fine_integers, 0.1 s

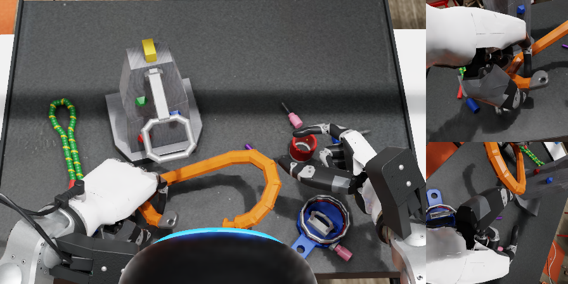R 324 -114 144, 38 89 -25, 85 -44 -30, 48, tips 5 69 185, -5 133 181, -14 82 116, -32 84 115, -51 89 116. L 246 65 79, -10 -46 -88, -92 38 -10, 16, tips -3 -82 181, -12 -117 177, -21 -81 116, -38 -83 114, -56 -87 113. Camera 2 17 861, 42 -3 -91, -1 -100 3
32364,-11413,14433,-18047,-8257,-11358,4771,523,6903,18460,-505,13337,18110,-1445,8162,11592,-3200,8367,11495,-5064,8857,11609,24615,6483,7890,14967,-23048,4867,1597,-253,-8201,18117,-1232,-11655,17715,-2094,-8105,11586,-3772,-8263,11374,-5571,-8720,11266

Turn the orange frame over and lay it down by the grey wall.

33869,-14424,11940,-20210,-9312,-11214,5344,522,6922,18457,-506,13320,18108,-1441,8167,11571,-3200,8367,11494,-5064,8857,11609,25007,6300,6421,15286,-24805,3206,0,-251,-8196,18119,-1233,-11606,17697,-2094,-8105,11585,-3772,-8263,11374,-5571,-8720,11265
